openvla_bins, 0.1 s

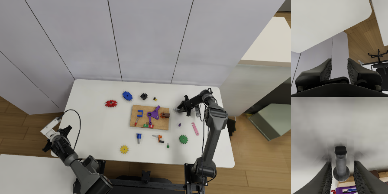R 248 90 1184, -61 44 65, -4 81 -59, 28. L -485 207 891, -54 -2 84, -64 66 -39, 32. Camera 1091, 1 -49 -87

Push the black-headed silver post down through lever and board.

128 128 128 127 128 128 0 128 128 128 128 128 128 82
